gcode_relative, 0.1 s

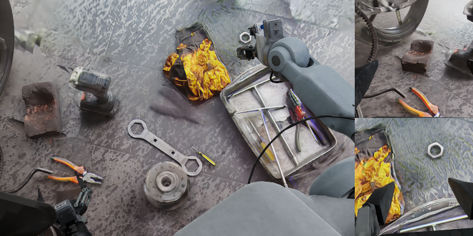R 463 -461 141, 48 -11 -87, -34 -94 -7, 70. L 415 218 233, 96 -12 -27, -13 -99 -1, 101. Camera 102 45 1443, 22 -15 -96, -56 -83 0

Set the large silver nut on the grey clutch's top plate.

T1 G91 G1 X14.6 Y-13.4 Z-15.0 A-0.1 B2.4 C-3.3 S58.2
